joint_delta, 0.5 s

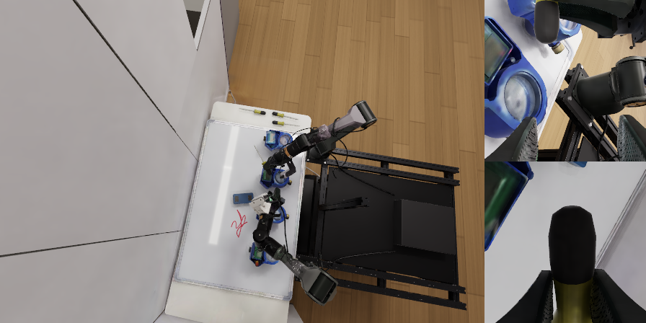R joints 32 64 -40 2 26 -101, 267 -140 215, 57 39 -72, 54 49 69, 19. L joints -28 91 -61 -72 63 46, 225 -20 251, -17 -88 -43, -51 -30 81, 43. Camera 342 119 1288, 4 -24 -97, -99 -16 0

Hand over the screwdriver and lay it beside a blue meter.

R573463521516446396481 L497501498501501496499
